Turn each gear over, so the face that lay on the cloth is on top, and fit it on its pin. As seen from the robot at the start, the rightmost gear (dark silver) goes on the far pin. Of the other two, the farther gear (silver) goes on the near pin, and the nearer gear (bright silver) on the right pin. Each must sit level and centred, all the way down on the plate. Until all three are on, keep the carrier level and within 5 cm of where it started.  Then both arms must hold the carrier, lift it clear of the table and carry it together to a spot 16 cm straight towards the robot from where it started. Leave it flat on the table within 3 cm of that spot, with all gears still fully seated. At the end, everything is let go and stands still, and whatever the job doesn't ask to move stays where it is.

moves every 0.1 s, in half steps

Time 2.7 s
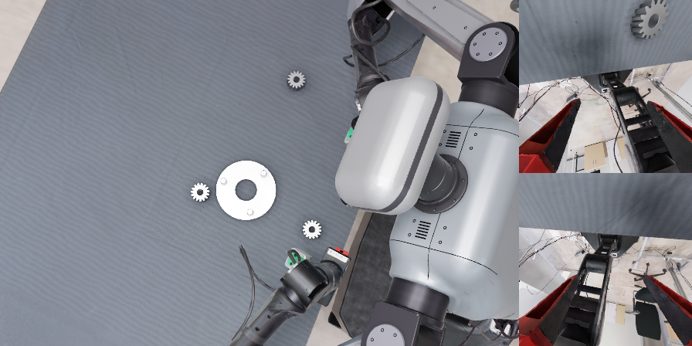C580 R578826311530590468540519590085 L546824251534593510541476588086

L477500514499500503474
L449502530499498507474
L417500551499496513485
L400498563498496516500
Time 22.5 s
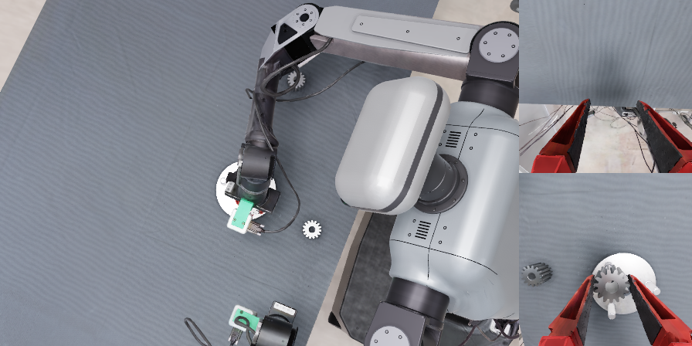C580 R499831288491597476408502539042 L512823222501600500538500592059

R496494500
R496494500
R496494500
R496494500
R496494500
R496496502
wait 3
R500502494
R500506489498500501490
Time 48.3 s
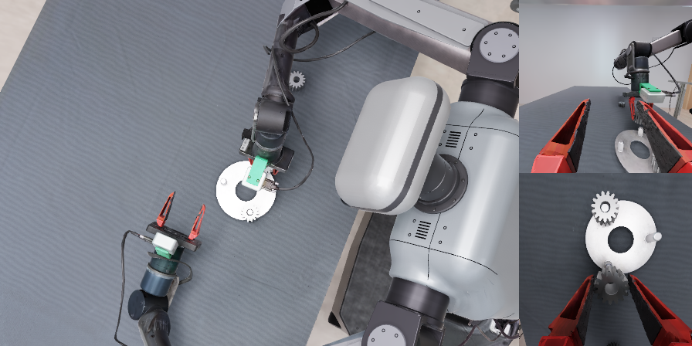C580 R507830310492597477408502539042 L469803288537474589592500461059

R500506494
R499504498
hold
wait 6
R500504494
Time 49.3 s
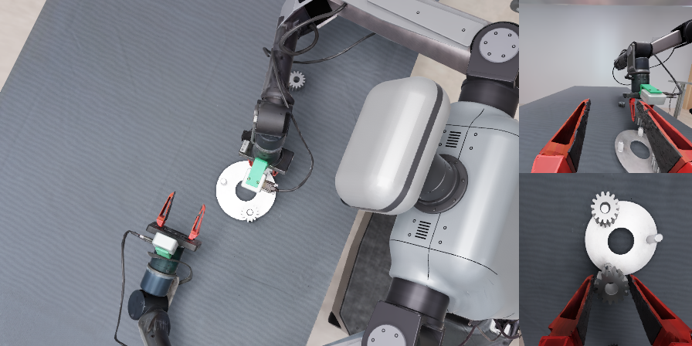C580 R506831309492597477408501539042 L469803288537474589592500461059

R499508487
R502510484498500501490
R503510486
R502510490
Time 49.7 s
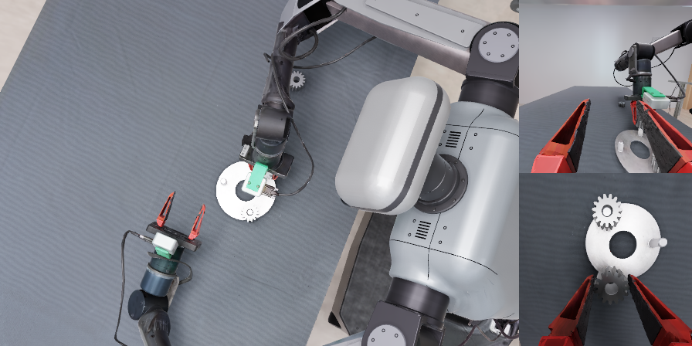C580 R507833307491597477408501539042 L469803288537474589592500461059

R500510494
R501510497
R501510497
R501510497
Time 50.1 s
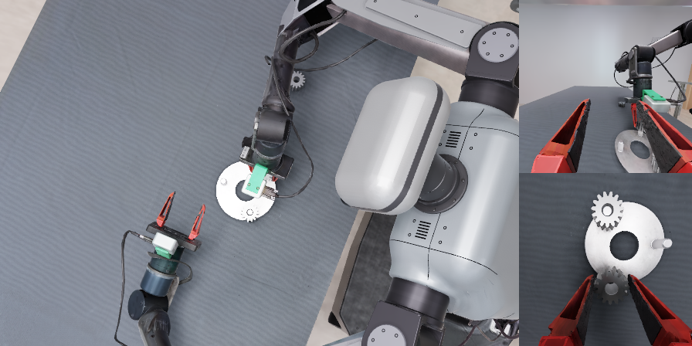C580 R507835307491597477408501540042 L469803288537474589592500461059

R501510497
R503510497
R502508495
R502506495
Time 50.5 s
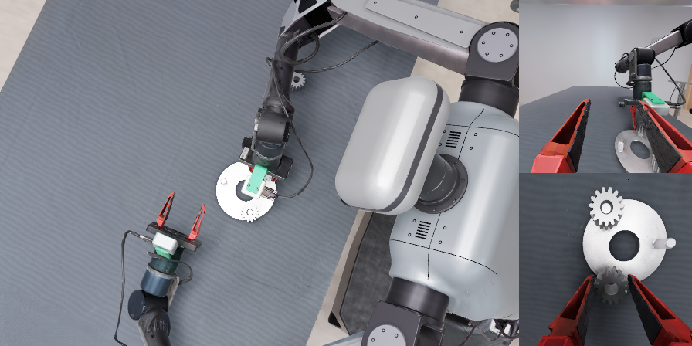C580 R506836307491597478408501540042 L469803288537474589592500461059

R504502494
R505500496
R503500497
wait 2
R501510497
R500520500
R500524500
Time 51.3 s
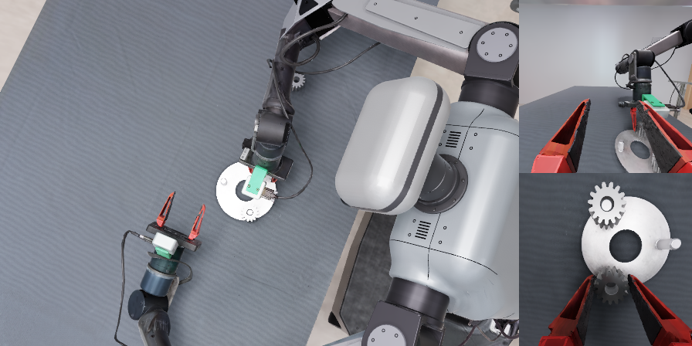C580 R506839307491597477408501539042 L469803288537474589592500461059

R501522502
R500514500
R501510502
R501506502
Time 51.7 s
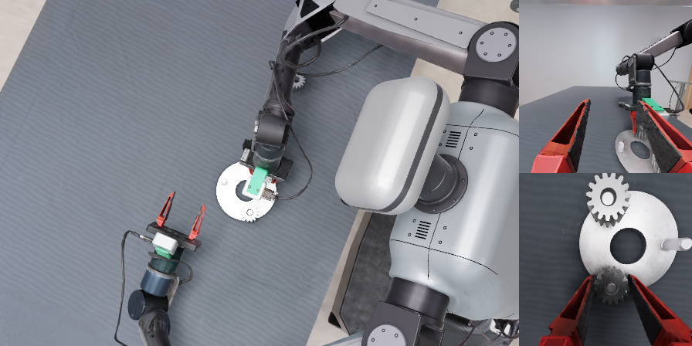C580 R507841307491597477408501539042 L469803288537474589592500461059

R499504503
R499504503
R499504503
R499504503
R499504503
R499504503
hold
R499504503500502500519
R499504503500502500519
R499504503499502498516
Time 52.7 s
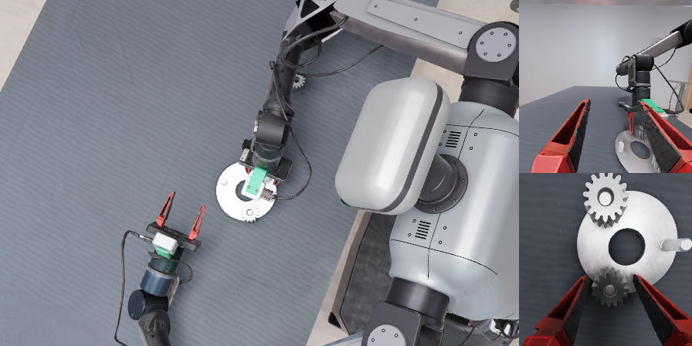C580 R506842307491597477408501540058 L469803288537474589592500461059

hold
hold
hold
hold
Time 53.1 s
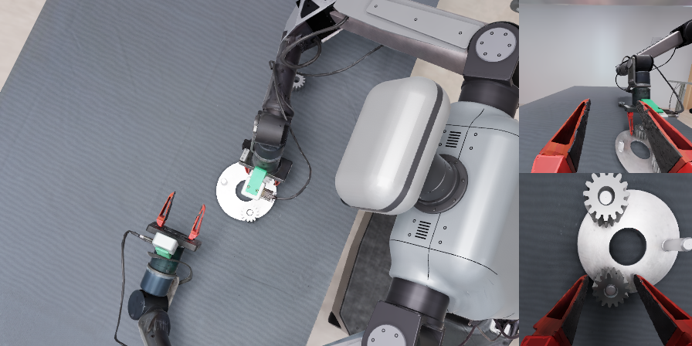C580 R506842307491597476408502540059 L469803288537474589592500461059

R503468501
R503440501
R502432532502522499500
R510442561505544496500
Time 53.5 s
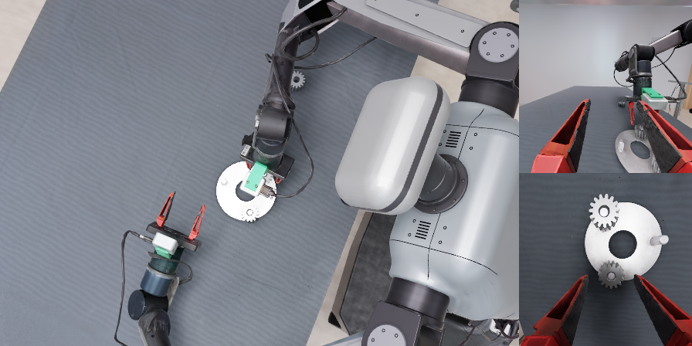C580 R508832309491597477413504550059 L469803288537474589592500461059

R519468583508554492500
R521484587508556492500
R523492588505558491500
R523490588505558491500
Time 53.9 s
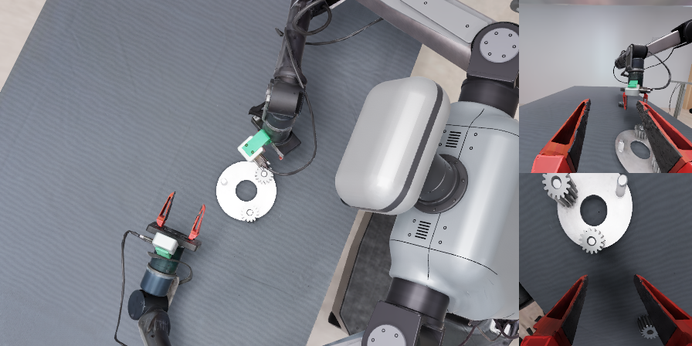C580 R512829324490598484440507580059 L469803288537474589592500461059

R523490588507558491500
R525490587507560491500
R524490585507560491500
R525490587507558491500
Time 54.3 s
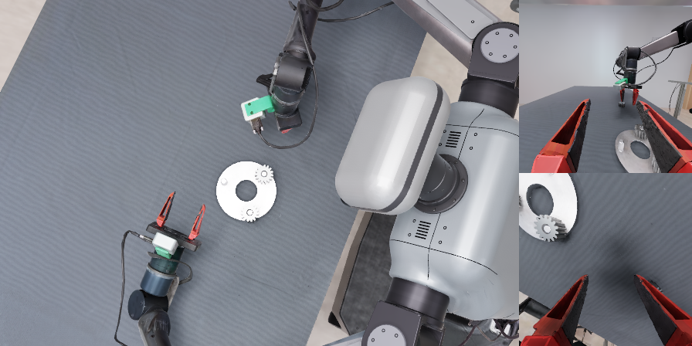C580 R517828339492599492479506598059 L469803288537474589592500461059

R524490585505558491500
R525490587505560491500
R525490587507560491500
R527492586507560491500
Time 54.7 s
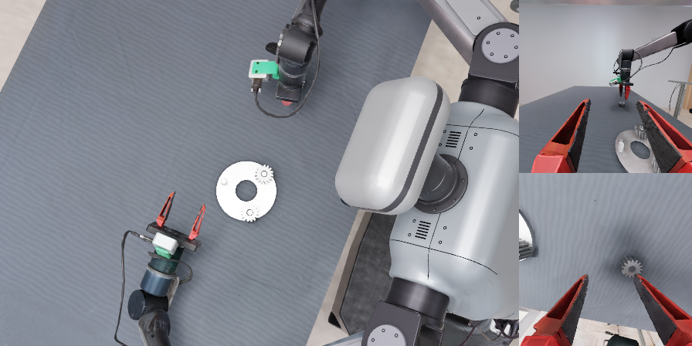C580 R522826355497600498521503598059 L469803288537474589592500461059

R520512565505544491500
R513532547504528494500
R507526523501514497500
R505514507
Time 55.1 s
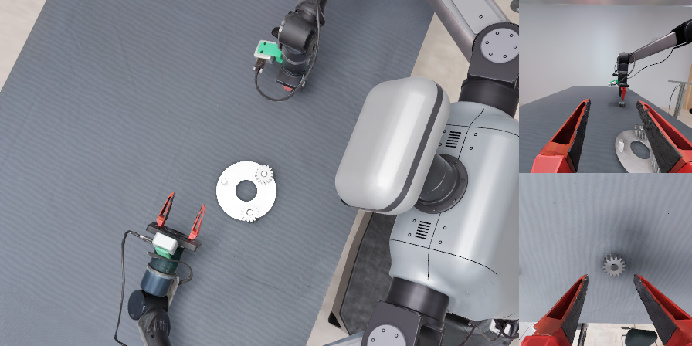C580 R524830362501600500537500593059 L469803288537474589592500461059

R500502504
R497500503
R497500503
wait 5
R505520502
R508540503
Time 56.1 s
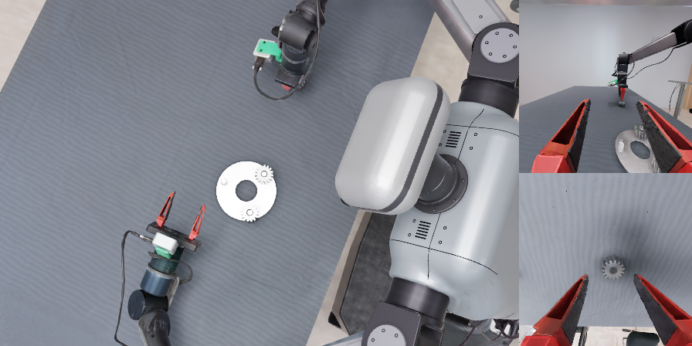C580 R524832363499600500538500592059 L469803288537474589592500461059

R516554502
R516556502
R512546502
R508538499
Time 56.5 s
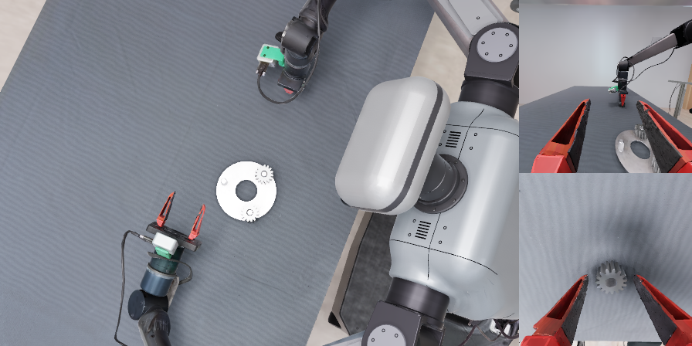C580 R526841364499600500539500592059 L469803288537474589592500461059

R503526497
R502518495
R501510493
R501504493
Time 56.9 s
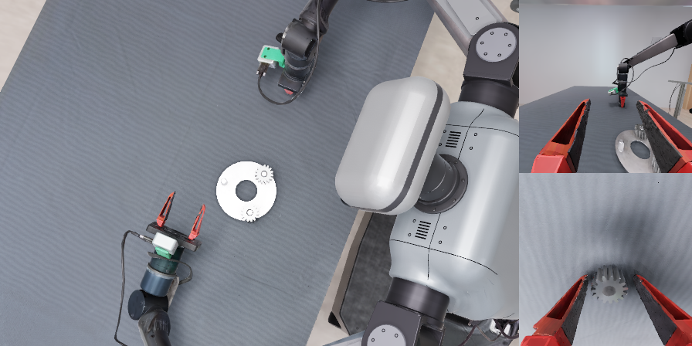C580 R526844364500600500539500592059 L469803288537474589592500461059

R500502494
R500502494
R500502494
R500502494
R502502495
hold
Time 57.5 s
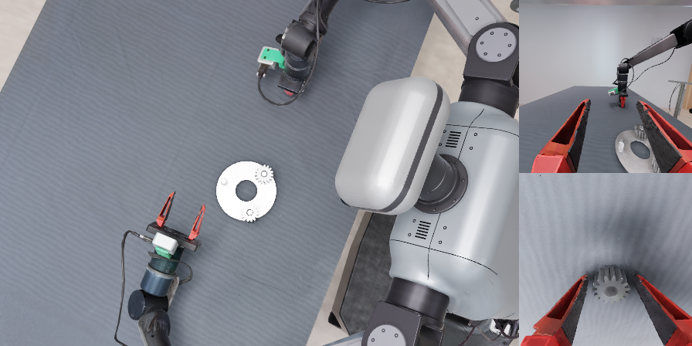C580 R526844364500600500539500592059 L469803288537474589592500461059

hold
hold
hold
R500500500500500500460
R500500500500500500460
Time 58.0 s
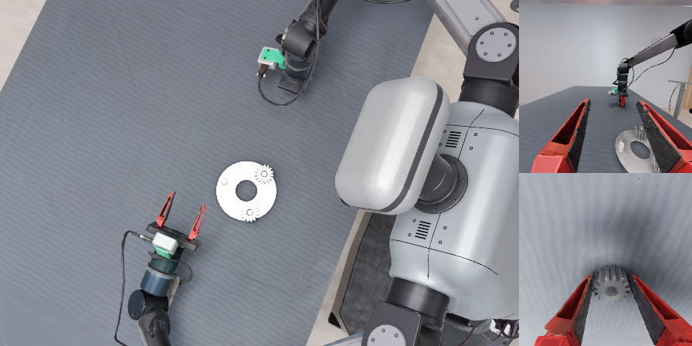C580 R526844364500600500539500592044 L469803288537474589592500461059

R500500500500500500460
R500500500500500500460
R500500500500500500460
R500500500500500500460
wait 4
R500472500
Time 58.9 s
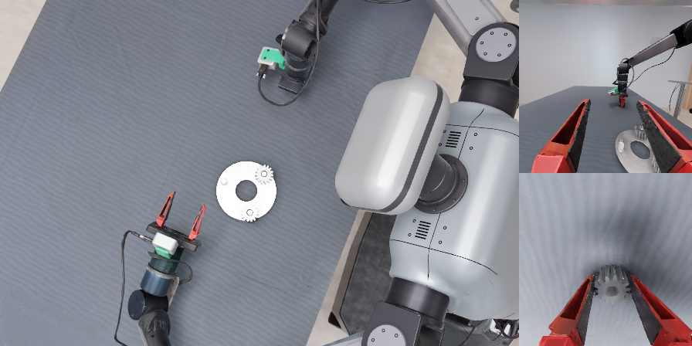C580 R526844363500600500538500592042 L469803288537474589592500461059

R500444500
R489406494492498501490
R476384495486498503490
R459404480468494507490 L503500507
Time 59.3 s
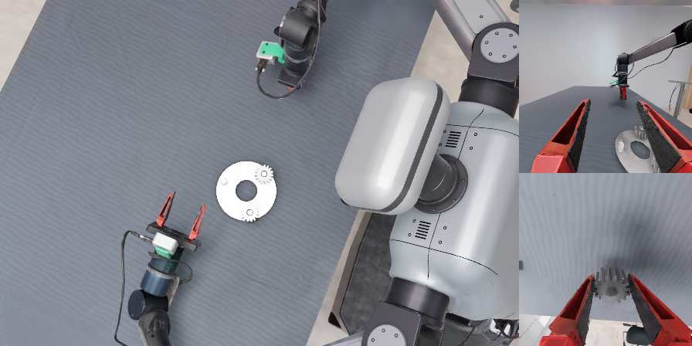C580 R525828359501600490535509593042 L469803288537474589592500461059

R449432465453490506490 L507500517
R444456463447494507490 L512500530
R442462463447496509490 L517500536
R444464463446498510490 L519500540
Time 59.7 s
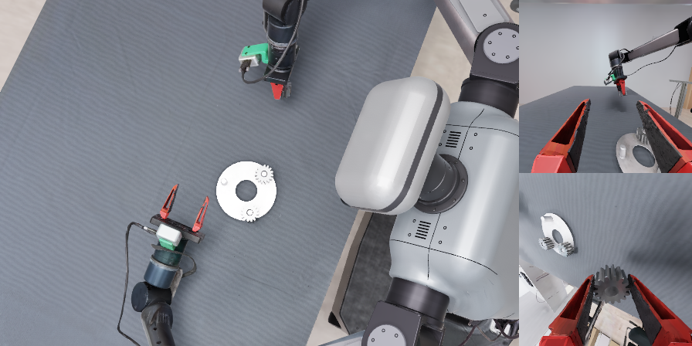C580 R515820350499589454526545586042 L471803293538474589592500461059

R443466461444500512490 L519500540
R442468459445504514490 L519500540
R446468453445506514490 L519498540
R446468449445508514490 L519498540
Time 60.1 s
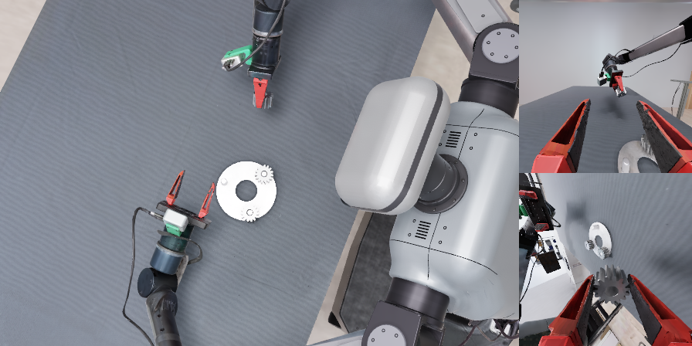C580 R505813341490564424519576562042 L474803300538474589592500461059

R444468449446512516490 L519498540
R440468449447516518490 L519500540
R442468448447516520490 L519500540
R438464445449518519490 L519500540
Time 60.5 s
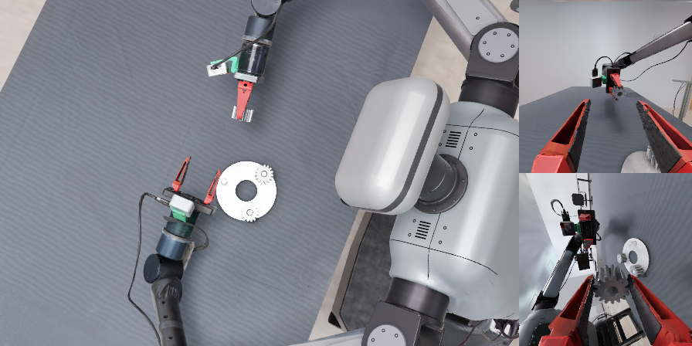C580 R493807331475530408509596528042 L477803307538474589592500461059

R437464442449520517490 L520498539
R446468447459518515490 L518498534
R457476453465516510490 L514500529
R477482475481508506490 L509502516
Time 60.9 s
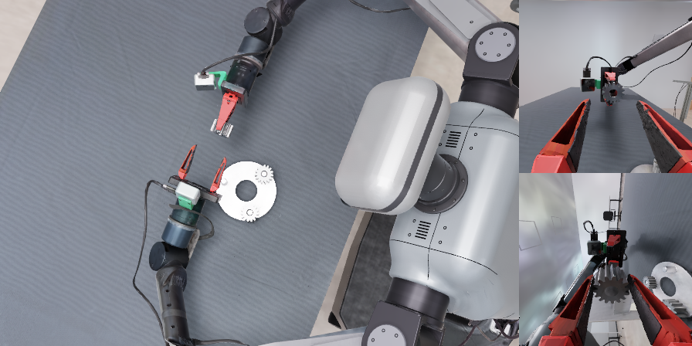C580 R484802322462502407500600502042 L479802313538474589592501461059

R491492489493502499490 L503502507
R496492500
R495490504
R497490503
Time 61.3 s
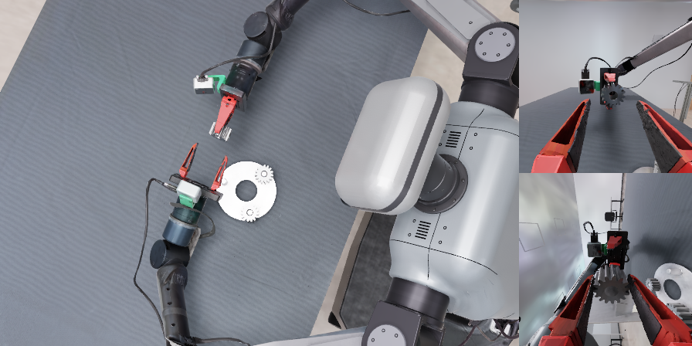C580 R483802321462501408500600501042 L480802313538474589592500460059

R497492503
R495492504
R497492503
R498494501
hold
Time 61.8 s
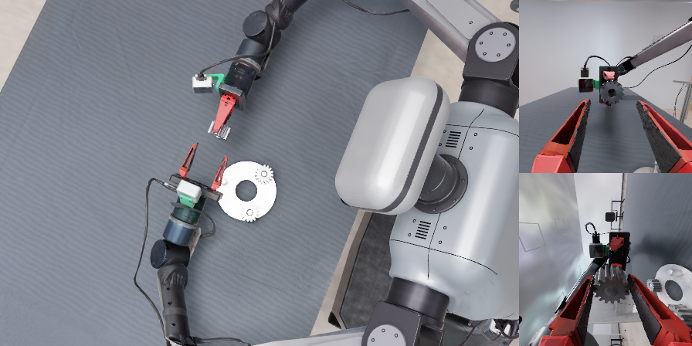C580 R483801322461501408500600501042 L480803314538474589592500461059

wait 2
L505494513
L510488524502498499500
L517482532
L520482533
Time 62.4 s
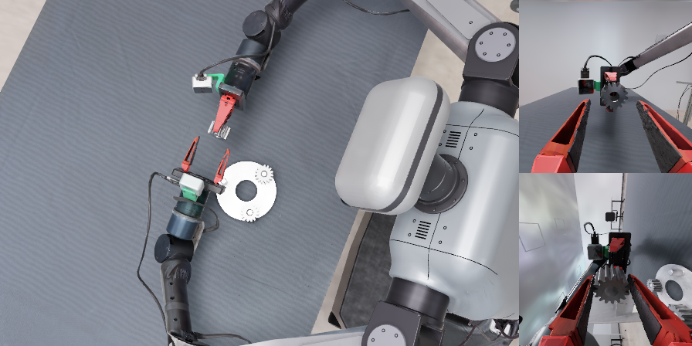C580 R483801322461501408500600501042 L481802318536474589593500462059

L516484528
L512486523
L507488517
L505490513
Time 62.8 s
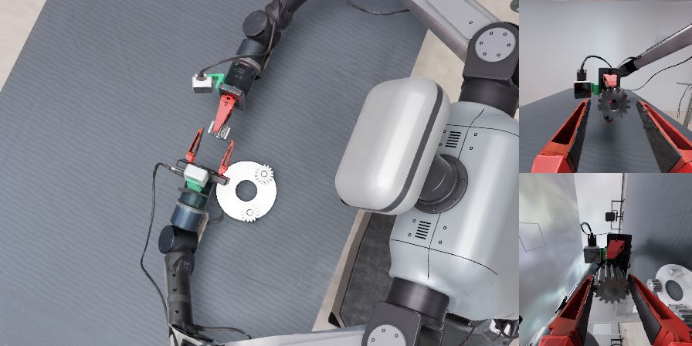C580 R483801322461501408500600501042 L483801321536473589592499462059

L503492507
L502492504
L503494501
L502494499
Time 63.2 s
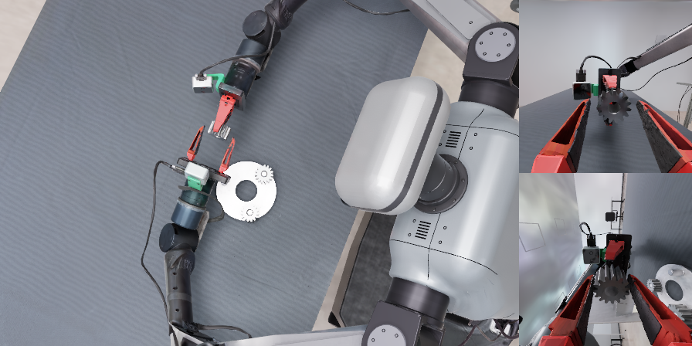C580 R483801322461501408500600501042 L484800322537473589592499462059

L500494500
hold
hold
hold
